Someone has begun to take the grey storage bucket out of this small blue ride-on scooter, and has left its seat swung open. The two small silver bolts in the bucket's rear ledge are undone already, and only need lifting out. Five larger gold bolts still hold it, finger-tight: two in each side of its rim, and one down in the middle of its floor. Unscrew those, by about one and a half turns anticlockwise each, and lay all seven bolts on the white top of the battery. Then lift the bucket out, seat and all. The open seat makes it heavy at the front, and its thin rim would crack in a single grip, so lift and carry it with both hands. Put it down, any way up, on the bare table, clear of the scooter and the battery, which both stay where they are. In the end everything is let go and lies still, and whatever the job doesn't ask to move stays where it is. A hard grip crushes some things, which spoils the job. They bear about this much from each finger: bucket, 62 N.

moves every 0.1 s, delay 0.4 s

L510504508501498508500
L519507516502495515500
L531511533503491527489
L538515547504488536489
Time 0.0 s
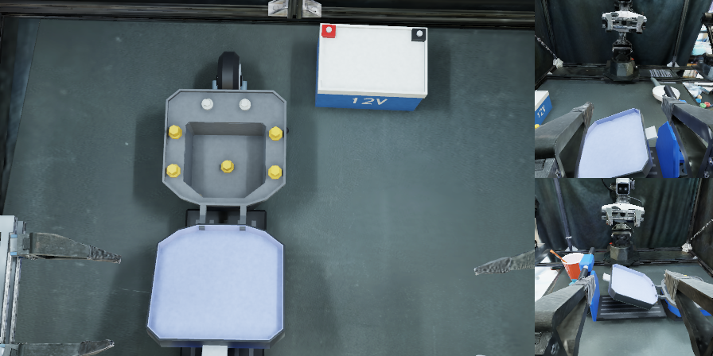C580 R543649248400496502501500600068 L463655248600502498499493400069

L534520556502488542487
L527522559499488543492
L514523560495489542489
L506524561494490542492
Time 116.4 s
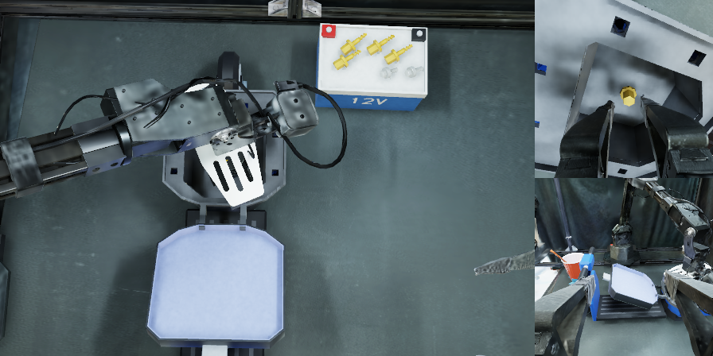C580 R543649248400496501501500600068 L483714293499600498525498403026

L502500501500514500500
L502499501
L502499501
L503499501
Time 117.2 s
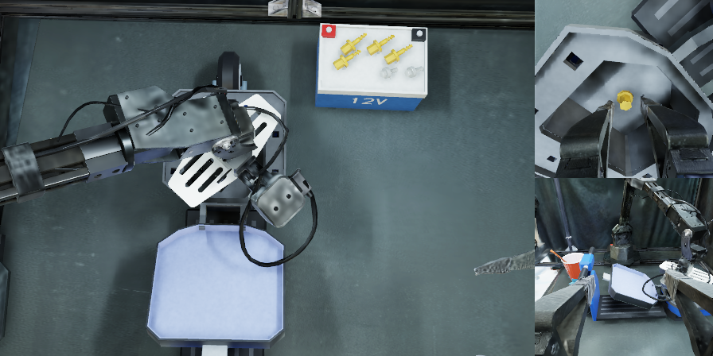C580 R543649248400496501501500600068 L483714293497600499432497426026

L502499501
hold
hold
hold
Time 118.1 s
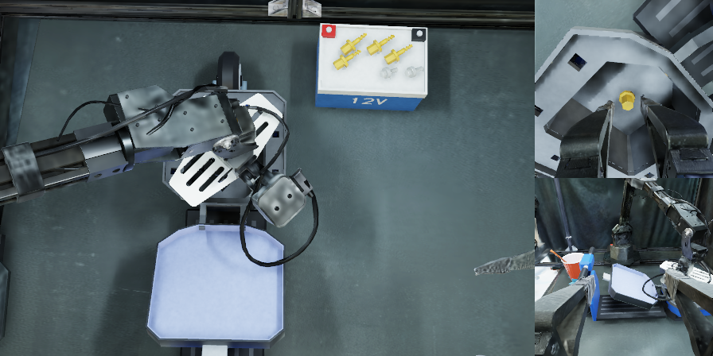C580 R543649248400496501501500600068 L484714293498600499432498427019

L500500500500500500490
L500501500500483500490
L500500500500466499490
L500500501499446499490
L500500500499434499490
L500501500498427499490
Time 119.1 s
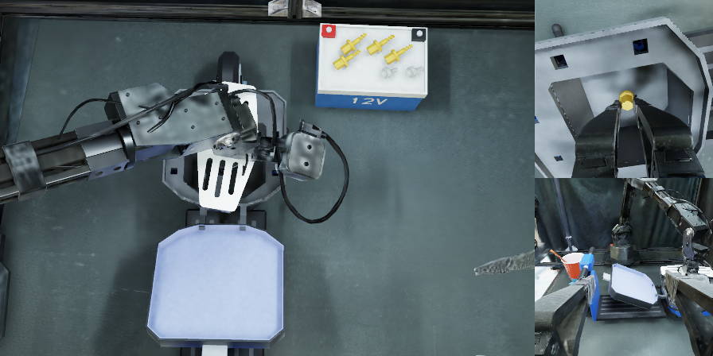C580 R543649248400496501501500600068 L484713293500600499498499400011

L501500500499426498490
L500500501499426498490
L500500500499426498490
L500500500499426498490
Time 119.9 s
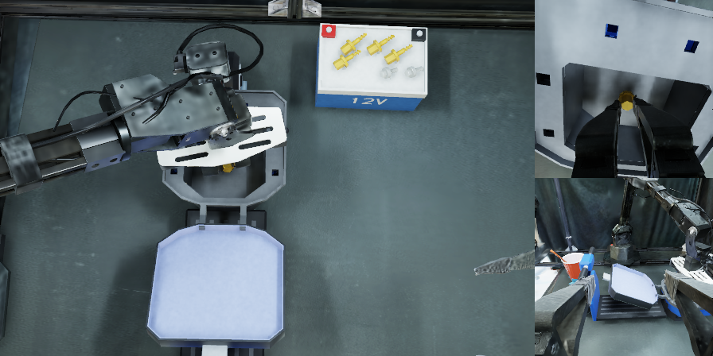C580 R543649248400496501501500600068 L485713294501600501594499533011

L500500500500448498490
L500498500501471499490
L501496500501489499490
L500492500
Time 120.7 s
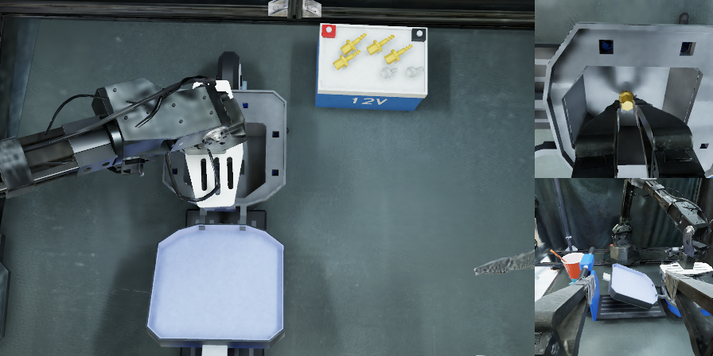C580 R543649248400496501501500600068 L484713295499600501494499600011

L500494500
L500494500
L501494499
L500496500
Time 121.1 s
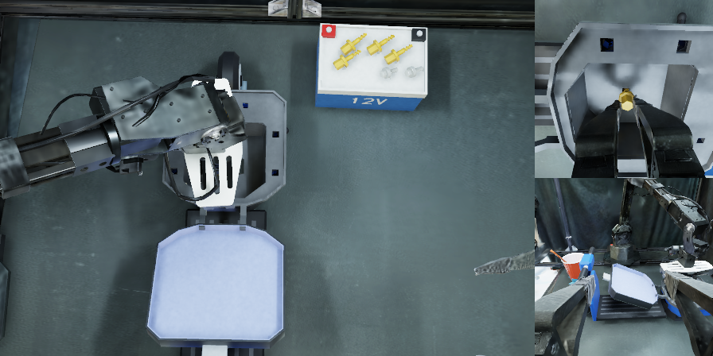C580 R543649248400496501501500600068 L484712295499600501493499600011

hold
hold
hold
hold
hold
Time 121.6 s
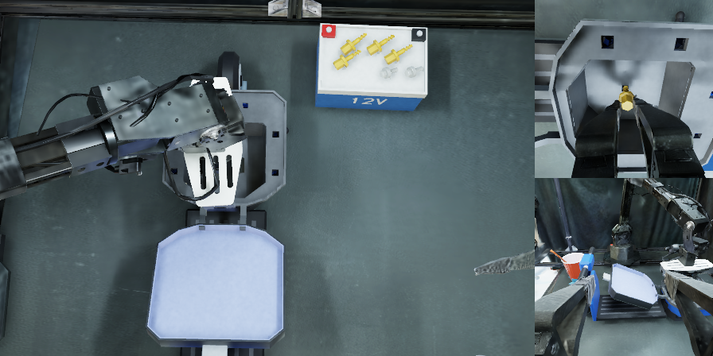C580 R543649248400496501501500600068 L484710295500600502493498600011

L499493500
L500485499
L501471500
L501462500
L506458504502514498490
L511459508504528496490
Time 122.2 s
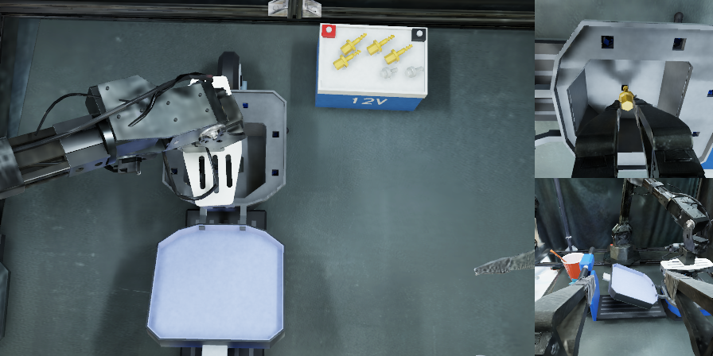C580 R543649248400496501501500600068 L484709295500600502493498600011

L517472513507544495490
L522483516510553494490
L524492520513557494490
L524500523515557495490
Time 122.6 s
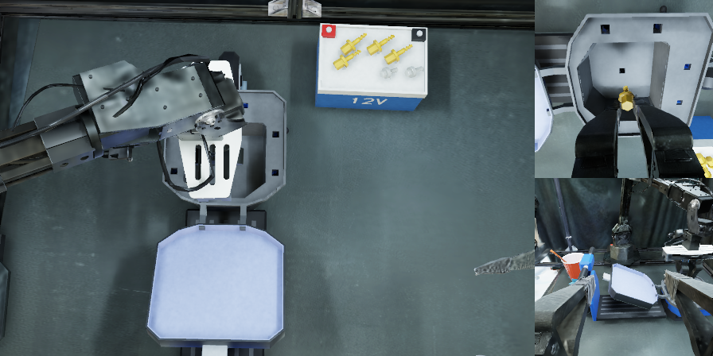C580 R543649248400496501501500600068 L486696295502600503503497600011

L525504525517557496490
L525505526519556497490
L528505527522555498490
L530505527524554497490
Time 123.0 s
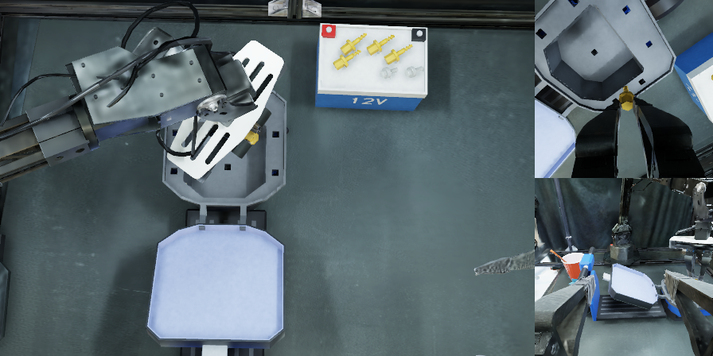C580 R543649248400496501501500600068 L494689299515598509565483574011

L533505531528552497490
L535506533531550497490
L542507538535547496490
L546508542538546495490
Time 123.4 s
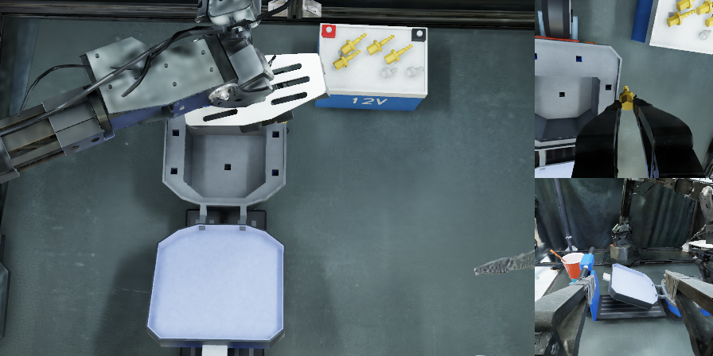C580 R543649248400496501501500600068 L504689305530594515595469506011

L543515540536537495490
L537522536531528495490
L522524524519516497490
L510523515509506498490
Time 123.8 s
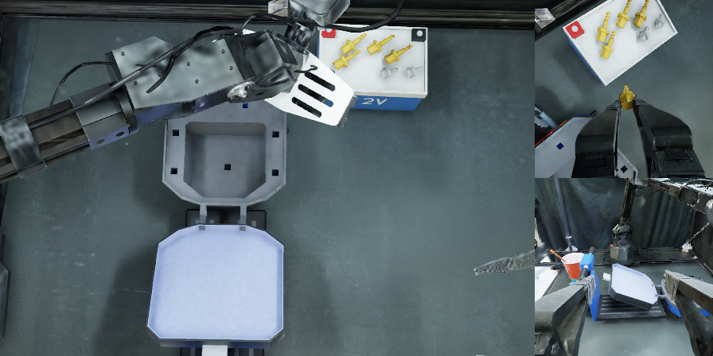C580 R543649248400496501501500600068 L517691313548585523573476437011

L502515510503501499490
L497513508
L496509506
L496508506
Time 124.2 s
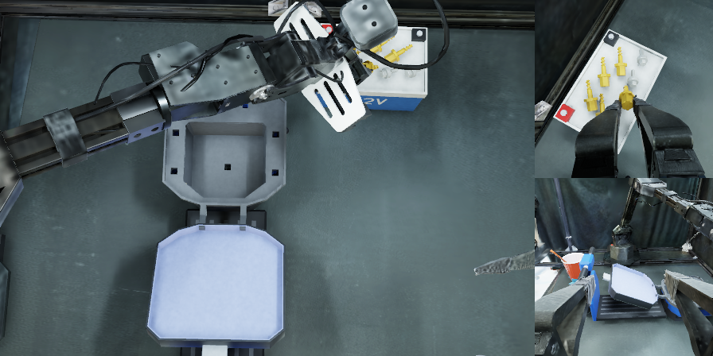C580 R543649248400496501501500600068 L529697321562573530547496412011

L496509505
L496508505
L496507505
L498504503
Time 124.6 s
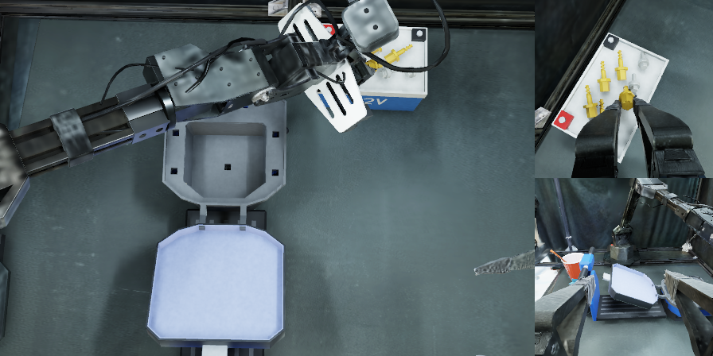C580 R543649248400496501501500600068 L530698322563571530546497411011

L499503501
hold
hold
hold
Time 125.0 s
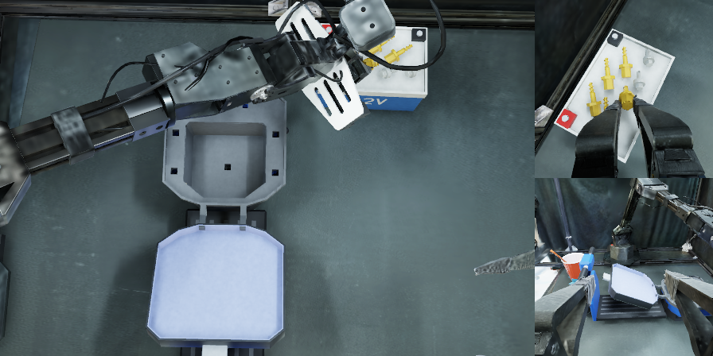C580 R543649248400496501501500600068 L529700323563572531546498411011

R487497503501501494500 L500500499500500500514
R473493506502502489500 L500500499500500500513
R450490513503504479491 L499492499500500500511
R434490520503505472491 L497484500
R426498525503505468487 L477481493499506506509
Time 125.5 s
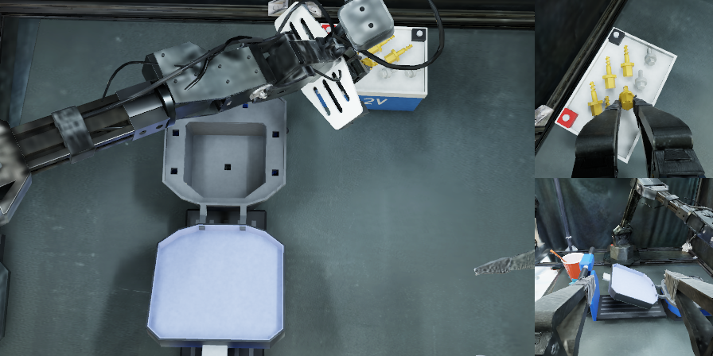C580 R543649248400497501501500600068 L529700323562572531546498411012

R426505527503504467492 L458476488499511511508
R430515531501503466489 L439478484498515514515
R434522532501502466492 L428486482496516516511
R443534534499501466489 L425492479495518516516
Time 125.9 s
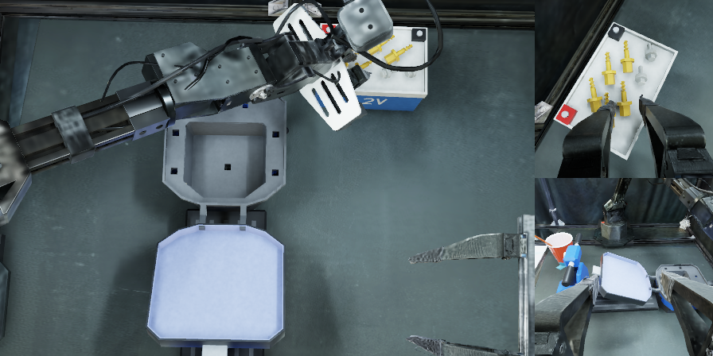C580 R525648252403524505505496600059 L527701323561574529545498411025

R450541536498500467492 L424494478494519516511
R461549536497500468489 L429498478493518514514
R469553535496500470492 L434501479493517513509
R480552529496499475490 L456507485495511508506
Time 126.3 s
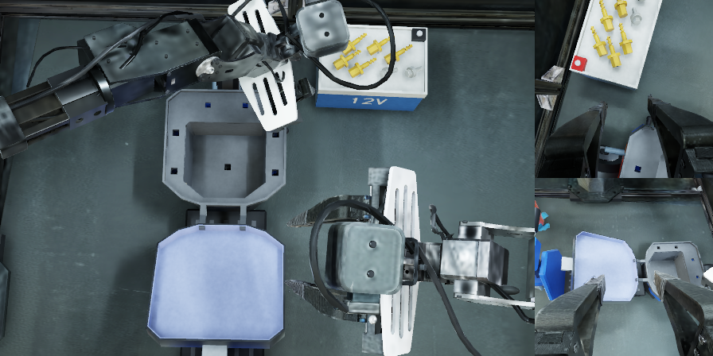C580 R500657263423563509505493600046 L506696318550585517525504403043

R488549526496498479494 L477512490497505503500
R495535519497499486494 L492509494
R498524514498499492500 L498503496
R499505508 L499499499
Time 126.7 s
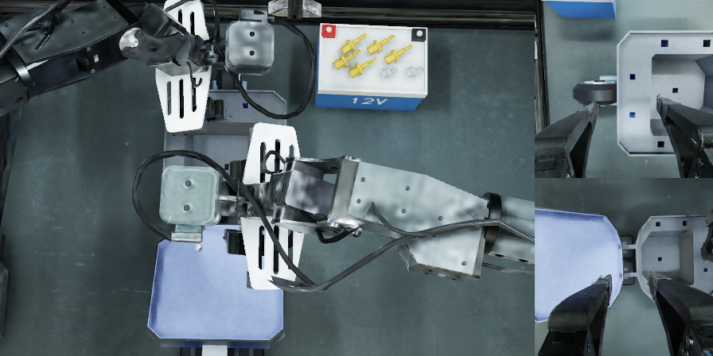C580 R486679275455589505502496600033 L482697312537593501502500400059

R498493504 L500497499
R498485503 L500497499
R499484503500500503500 L500497499
R498484502500500503500 L500498499
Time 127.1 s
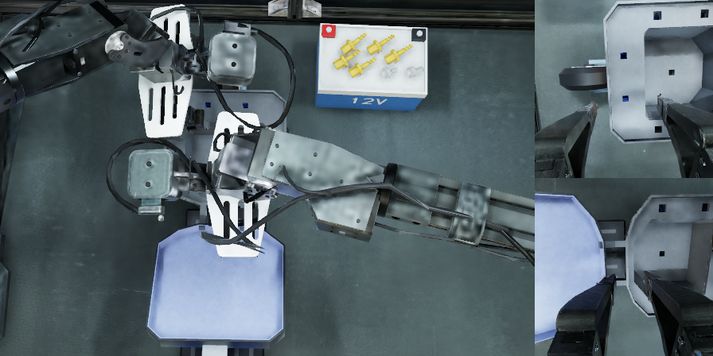C580 R484697280474596500501500600026 L478700311535594498499498400060

R499484503500500503500
R499485503500500503500
R500487502
R499487501
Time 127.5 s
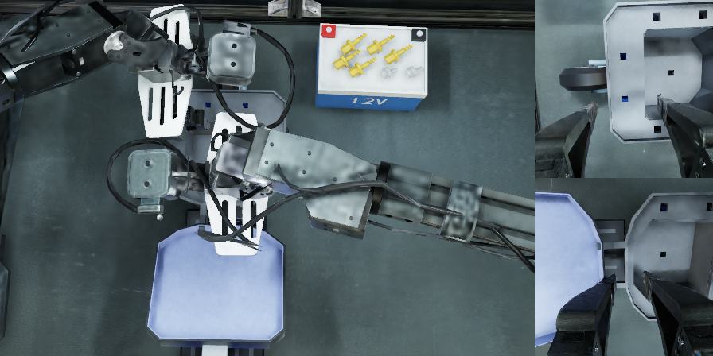C580 R484698280474597499500501600026 L479700311536593498499498400060

R499490500
R500495500
R500498500
hold
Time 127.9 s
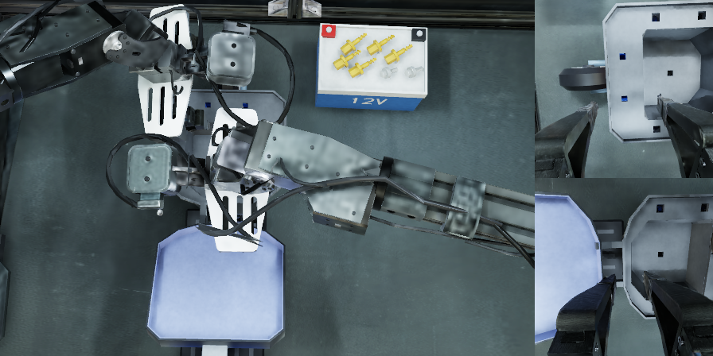C580 R484696281473596499501501600026 L479699310536593498499498400060

hold
hold
R500507500 L500504500
R500513500 L499509500
